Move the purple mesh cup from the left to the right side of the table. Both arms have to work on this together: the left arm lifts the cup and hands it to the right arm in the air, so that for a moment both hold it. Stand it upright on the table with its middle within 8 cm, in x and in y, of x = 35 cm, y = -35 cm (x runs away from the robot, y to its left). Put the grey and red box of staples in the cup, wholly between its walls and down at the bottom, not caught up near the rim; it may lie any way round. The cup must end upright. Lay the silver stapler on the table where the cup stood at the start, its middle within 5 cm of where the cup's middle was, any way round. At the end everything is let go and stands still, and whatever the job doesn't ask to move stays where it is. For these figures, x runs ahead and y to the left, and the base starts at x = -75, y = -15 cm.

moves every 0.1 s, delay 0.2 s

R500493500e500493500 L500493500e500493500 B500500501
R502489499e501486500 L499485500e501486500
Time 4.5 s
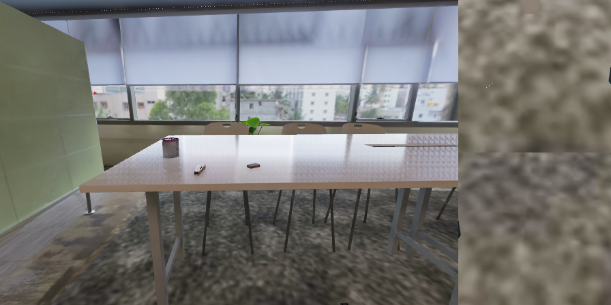C513 R605703404502566575600497500078e607661257 L403716387500569572600499501079e399663241 E500513

R502485499e501482500 L499481500e501482500
R501484499e501482499 L499481500e500482500
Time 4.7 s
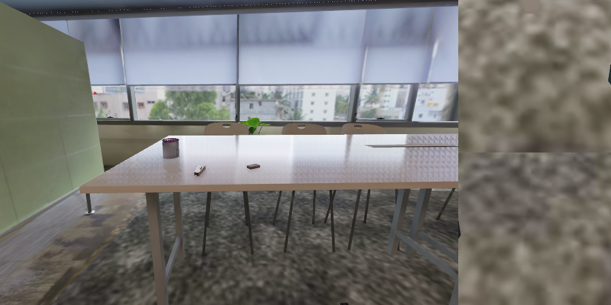C513 R605702405502566575600497500078e607660257 L403716387500570572600499501079e399662241 E500513

R501484499e500482499 L499482500e500482500
R501484499e500482500 L499482499e500482499
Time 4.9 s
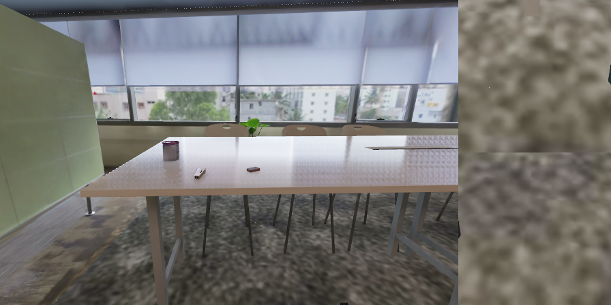C513 R603702408501566575600497501078e608660260 L401716387499570572600499503079e399662241 E500513

R501484499e501482500 L499482499e500482500
R501484499e501482500 L500482500e500482500
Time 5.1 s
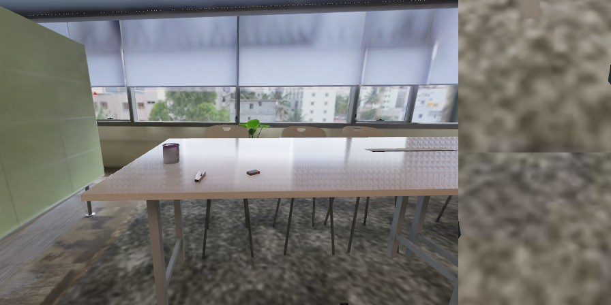C513 R602702407502566575600497500078e605660260 L400716388500570572600499502079e397662242 E500513

R501484499e500482500 L500482500e500482500
R501484499e500482500 L500482500e500482500
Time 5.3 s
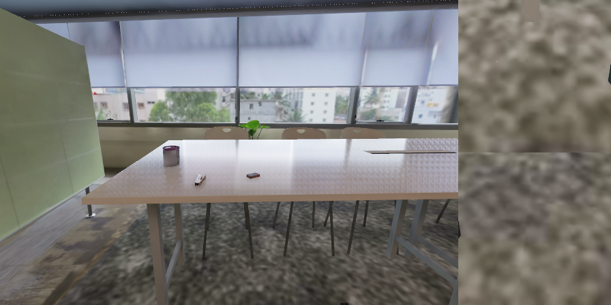C513 R604700405502566575600497499078e606659257 L402714388500570572600499501079e397661242 E500513

R501483499e501482500 L499482500e500482500
R500483499e501482500 L499482500e500482500
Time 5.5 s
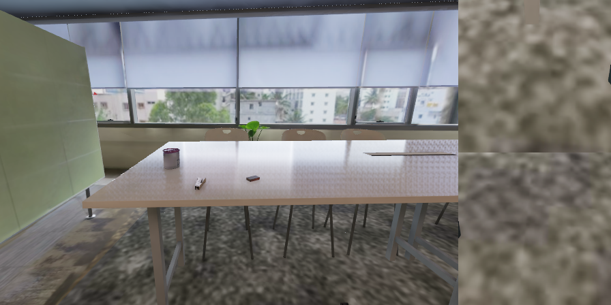C513 R600702403503566575600497499078e601660255 L397716387501570572600499500079e392663241 E500513

R500483500e500482500 L500482500e500482500
R501483500e500482500 L500482500e500482500
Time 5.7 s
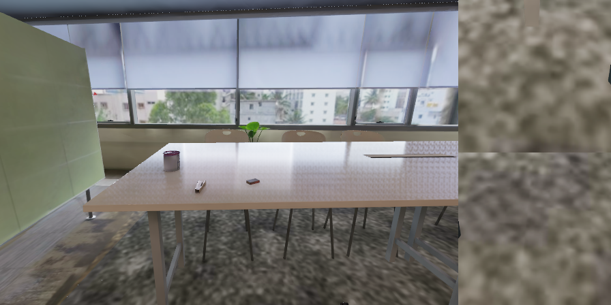C513 R602702406502566575600497500078e605660258 L400715388500570572600499501079e396662242 E500513

R501483499e500482500 L499482500e500482500
R501483499e501482500 L499482500e500482500
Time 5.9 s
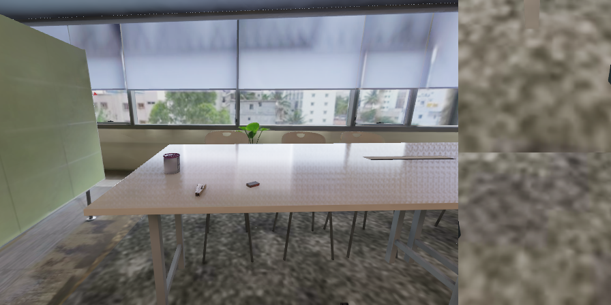C513 R602702406503566575600497499078e603661258 L400716390501570572600499500079e394663244 E500513

R501484500e501482500 L500482500e500482500
R501484500e500482500 L500482500e500482500
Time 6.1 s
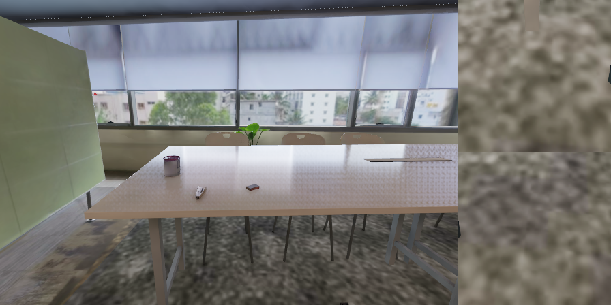C513 R602703404502566575600497500078e605661257 L400716386500570572600499501079e397663240 E500513

R500483499e500482500 L500482499e500482500
R500483499e500482500 L499482499e500482499
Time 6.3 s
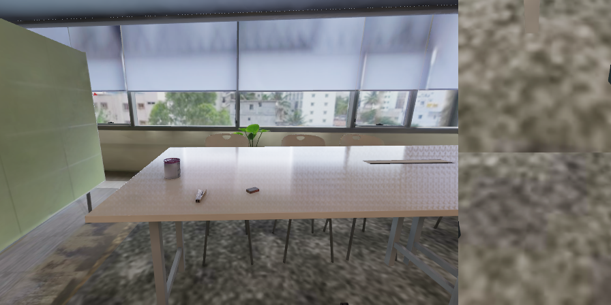C513 R604700407502566575600497500078e607658259 L402713389500570572600499501079e398660243 E500513

R501483500e500482500 L499482500e500482500
R501483500e501482500 L500482500e500482500
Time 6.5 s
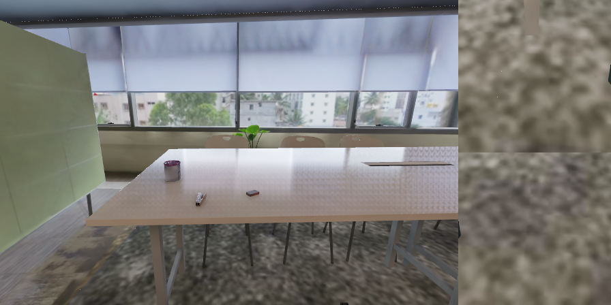C513 R598704404502566575600497500078e601662257 L396717386500570572600499501079e392664240 E500513

R501483499e501482500 L500482500e500482500
R501483499e500482500 L500482500e501482500
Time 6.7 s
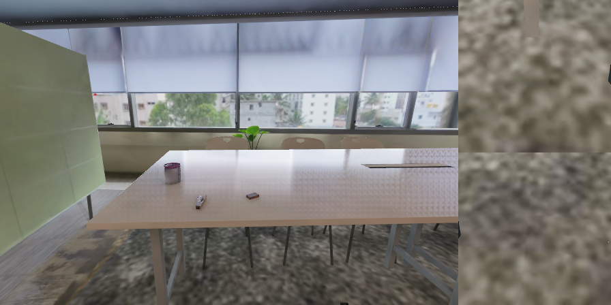C513 R599701404502566575600497500078e602660256 L397715385500570572600499502079e393662239 E500513

R500483500e500482500 L499482500e501482500
R500483500e500482500 L499482500e500482500
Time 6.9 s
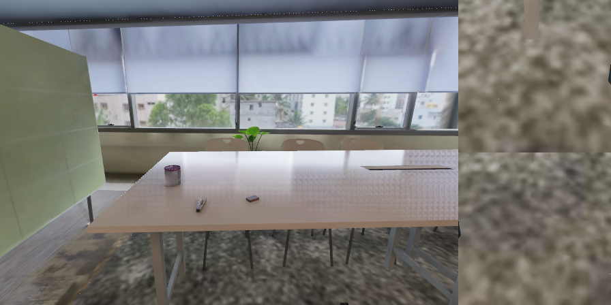C513 R602702402503566575600497498078e602660255 L399715388501570572600499500079e393662242 E500513

R501483499e500482500 L500482500e500482500
R501483499e501482500 L500481500e500482500
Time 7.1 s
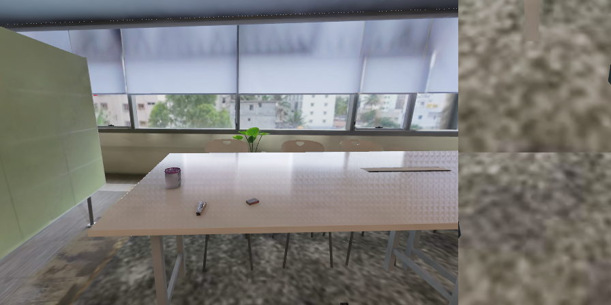C513 R603700405502566575600497500078e606659258 L401714387500570572600499501079e397661241 E500513

R500484500e501482500 L500482500e500482500
R500484500e500482500 L499482500e500482500
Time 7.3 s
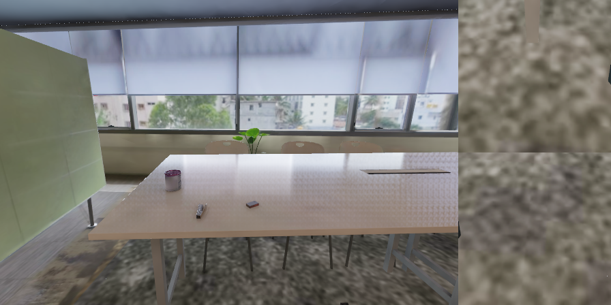C513 R604699405502566575600497500078e607658258 L402713387500570572600499501079e398660241 E500513

R501483499e500482500 L499482499e500482500
R501483499e500482500 L500482499e500482500
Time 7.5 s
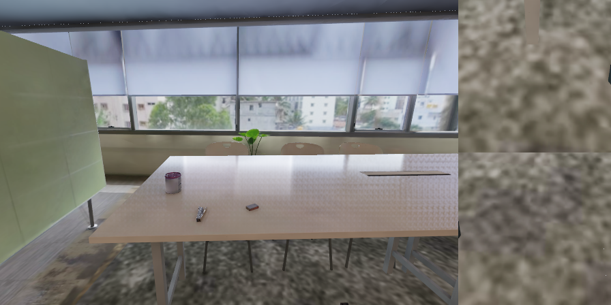C513 R603699406502566575600497500078e607658258 L401713387500570572600499502079e398660241 E500513

R501483500e501482500 L500482500e500482500
R501483500e501482500 L500482500e500482500
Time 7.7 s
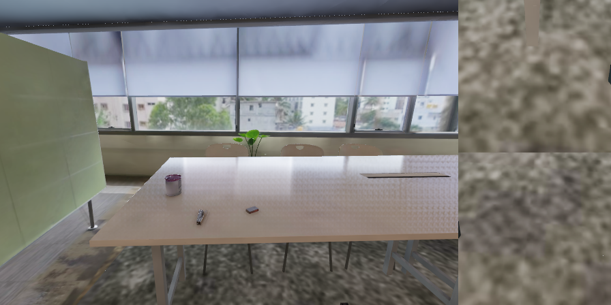C513 R603702408502566575600497500078e606661260 L400716389500570572600499502079e397663243 E500513

R501483499e500482500 L499482500e500482500
R500483499e500482500 L499482500e500482500
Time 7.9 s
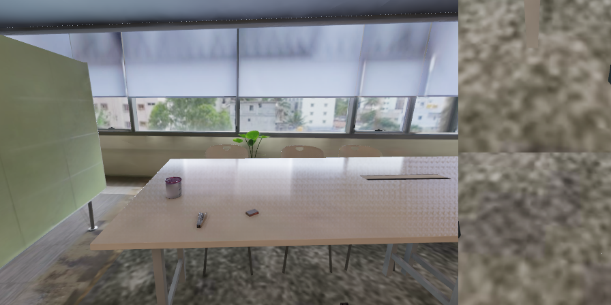C513 R605694404502566575600497499078e607653257 L402708387500570572600499501079e398655241 E500513

R500483500e500482500 L500482500e500482500
R501483500e500482500 L500482500e500482500
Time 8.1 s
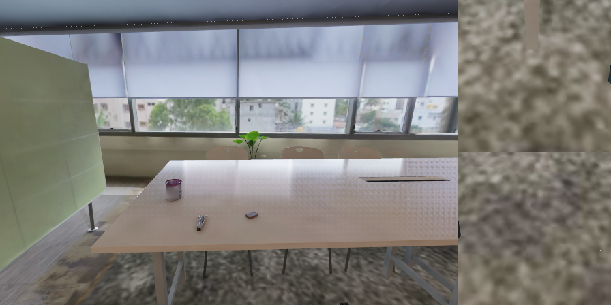C513 R605705405502566575600497499078e607663257 L402718388500570572600499501079e398665242 E500513

R501483499e501482500 L499482500e500482500
R500484499e501482500 L499482499e500482499
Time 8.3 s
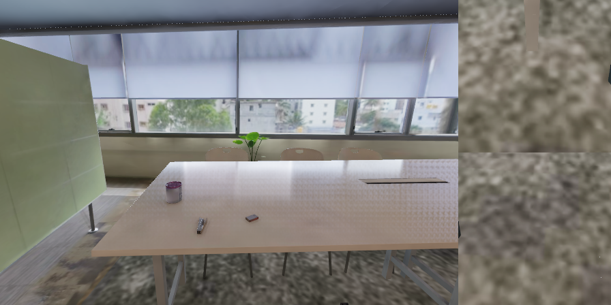C512 R602699403502566575600497500078e605657255 L400712385500570572600499501079e396659239 E500513

R501484500e500482500 L500482499e500482499
R501483500e500482500 L500482500e500482500
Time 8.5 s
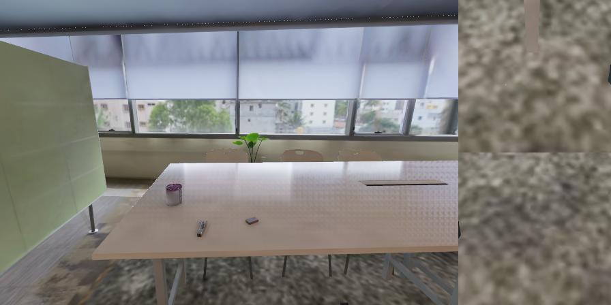C513 R604703405502566575600497500078e607661258 L402716387500570572600499501079e398663241 E500513

R500483499e500482500 L499482500e500482500
R500483499e501482500 L499482500e500482500
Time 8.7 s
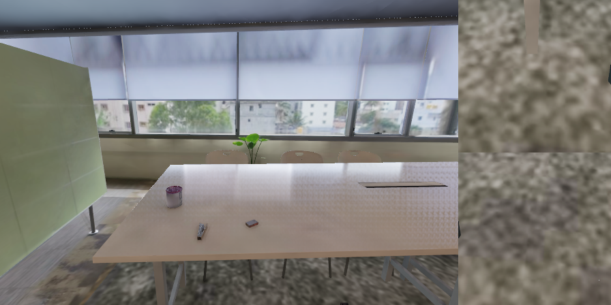C513 R605700405502566575600497500078e608659258 L403714388500570572600499501079e399661242 E500513

R501483499e501482500 L500482500e500482500
R501483500e500482500 L500482500e500482500
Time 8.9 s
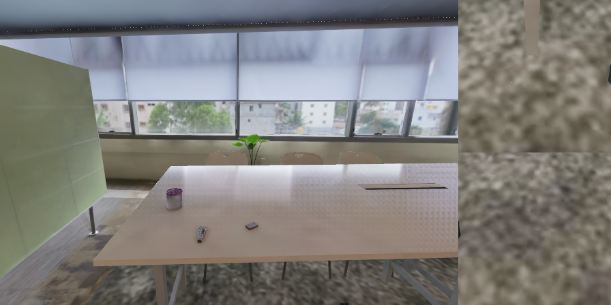C513 R602700406502566575600497500078e605658259 L400713387500570572600499502079e397660241 E500513

R501483500e500482500 L500482500e500482500
R500487499e500485500 L499485500e500486500
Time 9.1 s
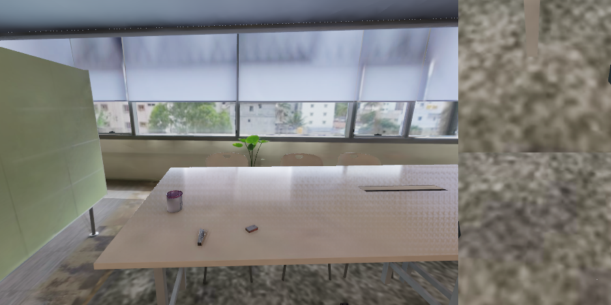C513 R603700405502566575600497500078e606658257 L401713388500570572600499501079e397660242 E500513

R500494499e500492500 L499493500e500493500
Re500496500 Le500496499
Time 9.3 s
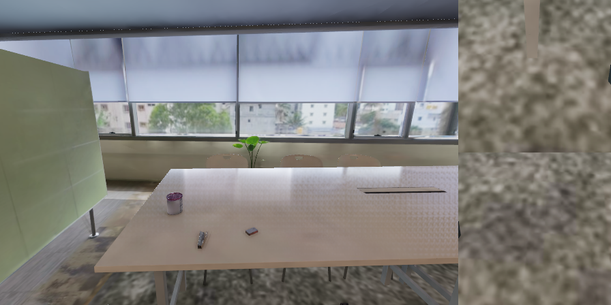C513 R605700408502566575600497499078e607659260 L402714391500570572600499501079e398661245 E500513

Re500498500 Le500498499
Re501499500 Le500499500
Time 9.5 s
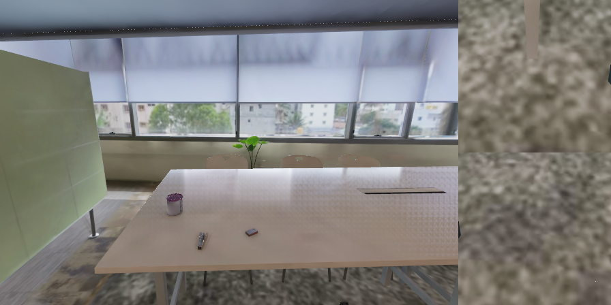C513 R605700408502566575600497499078e607659260 L402714391500570572600499501079e398661245 E500513

Re501499500 Le500499500
hold
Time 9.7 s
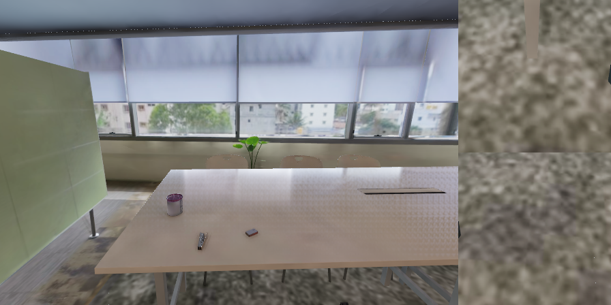C513 R605701408502566575600497499078e607659260 L402715391500570572600499501079e398662245 E500513

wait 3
E500633
E500633
E500589
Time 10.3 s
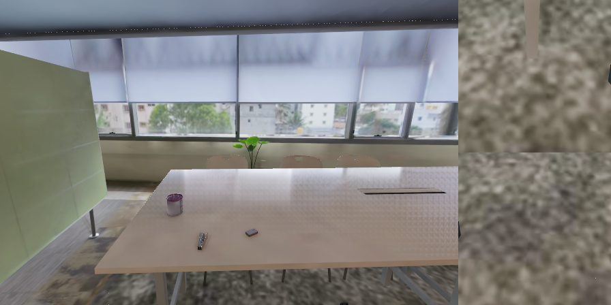C513 R604701408502566575600497499078e607659260 L402715391500570572600499501079e398662245 E500519

E500526
hold
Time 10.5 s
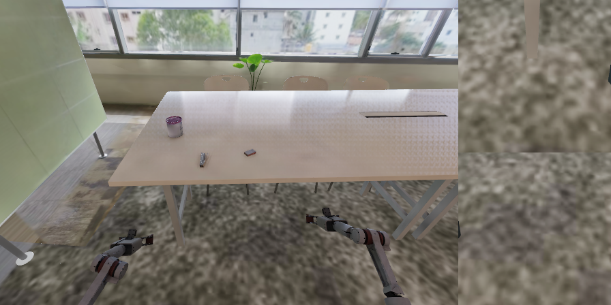C533 R603691401502566575600497500078e607649254 L402704383500570572600499502079e398651237 E500536

hold
R496491498500499500500 L506489500498501500500
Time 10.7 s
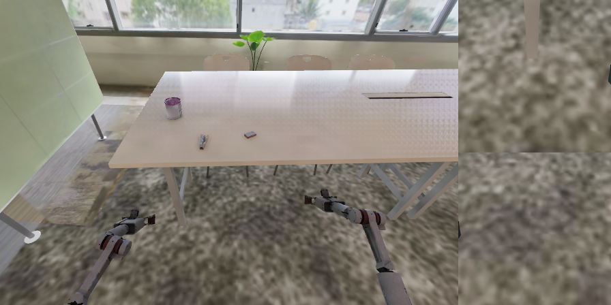C539 R603689401502566575600497500078e607648254 L402703383500570572600499502079e398650237 E500540

R492484495499498500500 L512478500497503500500
R486474492499496500500 L519463502495505501500
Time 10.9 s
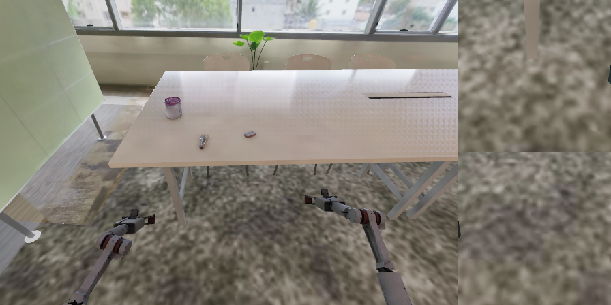C539 R603689401502567575600497500078e607648254 L402703382500570571600499502079e398650237 E500540

R482466490499495500500 L523453503493507501500
R478460489499494500500 L528444506493508501500
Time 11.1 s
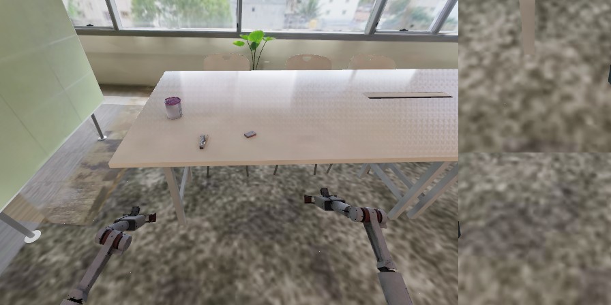C539 R601685399500567574600497502078e607648253 L405697382501573568600499499079e397650240 E500540

R476457489499494500500 L527445505493507502500
R476454490499494500500 L530441506493507501500
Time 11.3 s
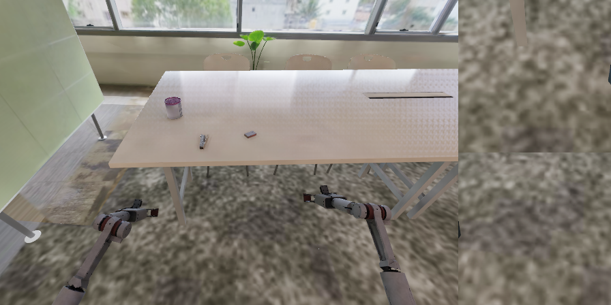C539 R597678396497568573600498506078e607648254 L410687382504577563600500494079e396649247 E500540

R475453492499494500500 L530441505492508501500
R476455494499494499500 L528442505496508501500
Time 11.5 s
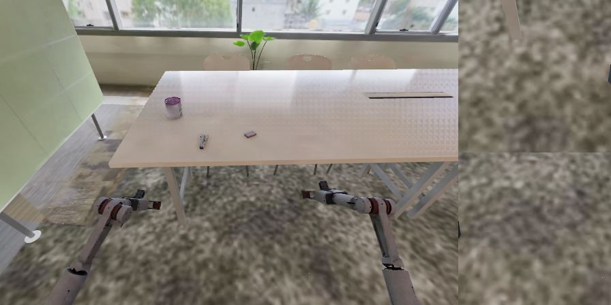C539 R592669394494569572599498511078e607647256 L416676382506581558599501488079e396647258 E500540

R475455495499493499500 L529442505501508500500
R474452496499493500500 L530442504501508499500
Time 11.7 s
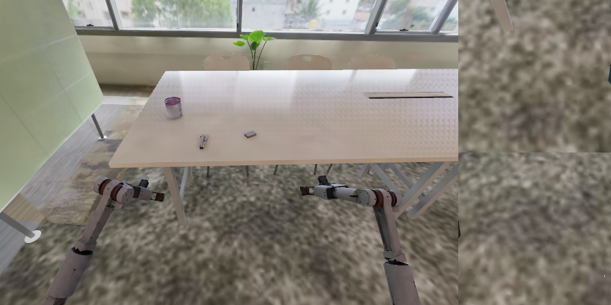C539 R587659392491570570599497515078e607646260 L422664383509584553598500483079e398644269 E500540

R475453498500494500500 L529445503500508500500
R474451499500494500500 L529443508501508500500
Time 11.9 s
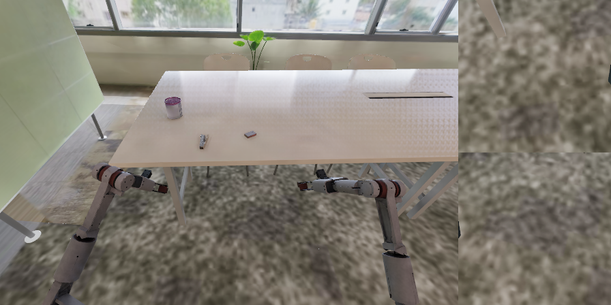C539 R581650390487572569598497521078e606645266 L428653384512585552597500477079e400640278 E500540

R474452498499494500500 L529443512501509499500
R475452498499494500500 L526445521502508499500
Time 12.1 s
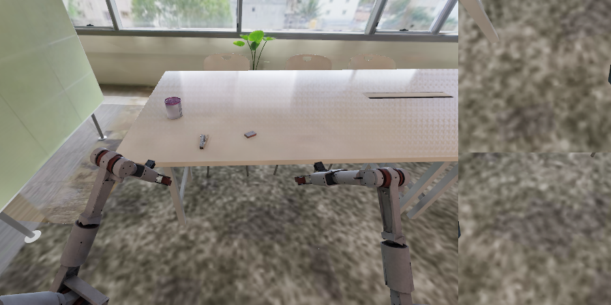C539 R576641389484572567597498525078e605642273 L434641384515585551596500471079e402635287 E500540

R474453497499493500500 L525448528503507499500e516464541
R473451496500493500500 L523453537503506499500
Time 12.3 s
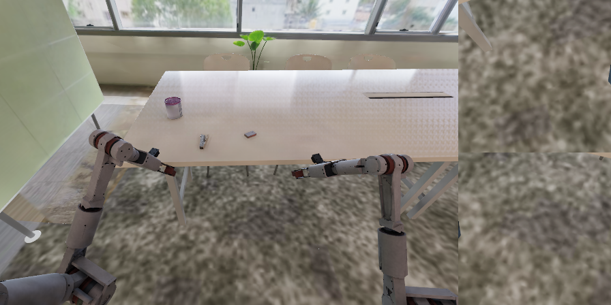C539 R570631388481573565596498530078e602638282 L440629387519584550593500464079e406629296 E500540

R474451496500494500500 L520457543504505498500
R474452495499494500500 L517461547504505498500
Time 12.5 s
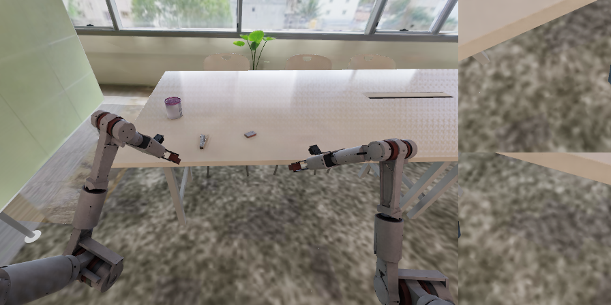C539 R565621387478574564594498534078e600634290 L446619394523583551592500460079e408622304 E500540

R474452494499493500500 L516464549503504499500
R475454495500494501500 L515464549503504499500
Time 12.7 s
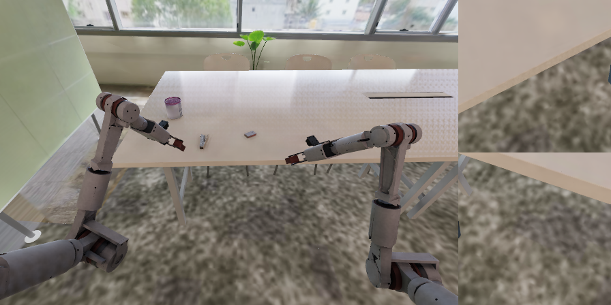C539 R559612386475575562592498539078e596628298 L450611404526581552590500456079e410614311 E500540

R476456495499494501500 L515464549503505498500e495453528
R478461495499495500500 L513469543503504499500e494455523
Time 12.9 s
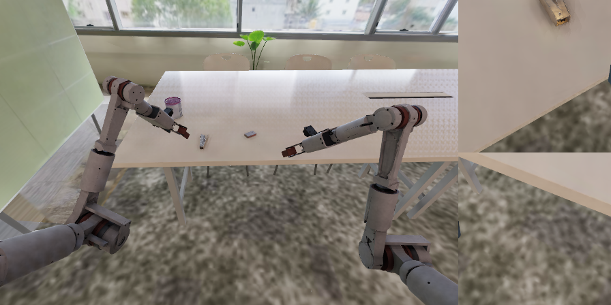C539 R554602384472575560590499543078e593621306 L453604414528580553588500453079e411605318 E500540

R482466496500496500500 L509473538503503500500
R486475496500496500500 L508479528
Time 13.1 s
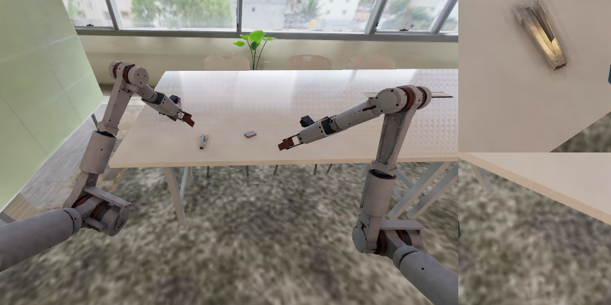C539 R549594383469576558588500547078e589614312 L457597424532578554586499450079e411596323 E500540

R490481498 L505485520501501499500
R495490499e489491504 L503492510
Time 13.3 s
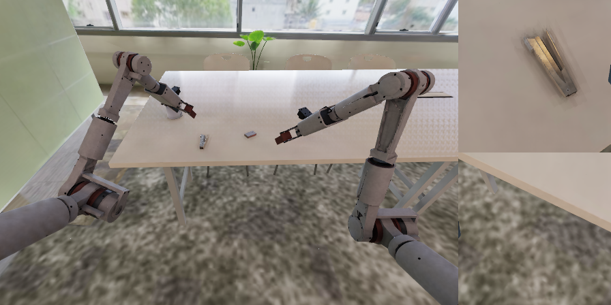C539 R546588382468576557587500550078e587609316 L458592432533577554585500448079e410588326 E500540

R498497499e492497501 L500497502
hold
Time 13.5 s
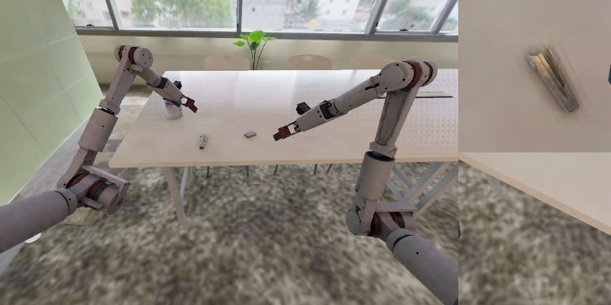C539 R544584381467576556586500551078e585607318 L459590435534577555585500447079e411584328 E500540

hold
hold
